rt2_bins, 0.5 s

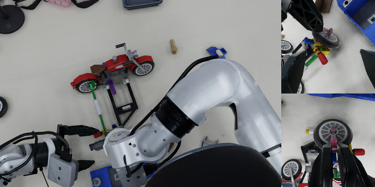R 200 67 70, 29 2 -96, -10 99 -1, 7. L 200 130 69, -2 -83 -55, -70 40 -59, 74. Camera 76 54 684, 33 -10 -94, -28 -96 0

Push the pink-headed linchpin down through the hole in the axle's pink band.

0 127 128 125 128 128 128 255 128 128 128 128 128 128 24
